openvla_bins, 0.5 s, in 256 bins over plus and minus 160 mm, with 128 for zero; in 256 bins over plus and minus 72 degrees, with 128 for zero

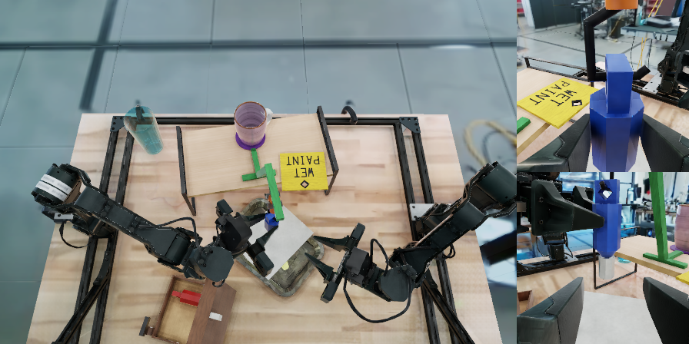R 126 172 868, -87 -44 22, 49 -79 36, 41. L 24 115 859, 79 -45 41, 60 72 -36, 32. Camera 1072, -1 -43 -91

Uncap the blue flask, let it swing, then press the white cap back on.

109 123 142 128 127 129 128 128 128 128 128 128 128 64
